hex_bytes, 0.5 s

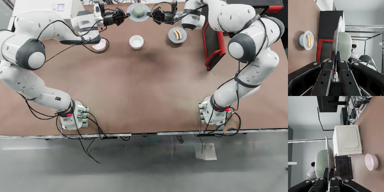R 22 860 816, -94 13 30, 13 99 -4, 5. L -111 852 807, 91 19 38, 17 -98 8, 4. Camera 1202, -1 96 29, 100 1 0

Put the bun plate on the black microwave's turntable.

7FB81680D7F58067F8FF17E381480A7F47F47FD956
